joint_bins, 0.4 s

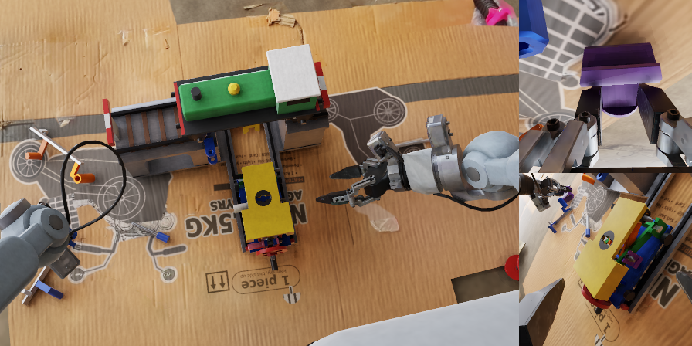R joints -11 38 -86 75 94 7 -39, 348 -111 141, 16 86 -49, 55 -49 -68, 91. L joints 25 -38 60 -71 62 4 41, 440 458 29, 35 31 -88, -55 83 8, 26. Camera 110 65 1206, 26 -6 -96, -22 -98 0

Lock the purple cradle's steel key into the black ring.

136 122 122 146 91 150 147 151 118 148 125 88 120 116 147 0
